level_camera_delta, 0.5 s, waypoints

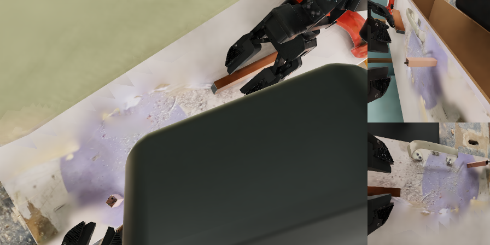R 109 746 216, -57 74 -36, -53 0 85, 36. L -145 695 -73, 21 55 81, -97 0 25, 23. Camera 824, 0 99 17, 100 0 0

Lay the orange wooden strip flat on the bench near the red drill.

R556500547502510497501 L500500500500500500501
